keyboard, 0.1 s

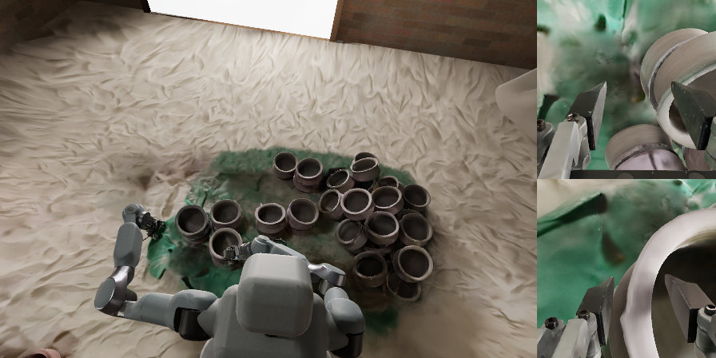R -228 1452 471, -72 69 4, -18 -24 95, 43. L -539 1357 576, 7 99 15, 28 -16 95, 51. Camera 1626, 1 83 56, 100 -1 0

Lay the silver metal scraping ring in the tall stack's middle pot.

R> d1 r2 w1 z10
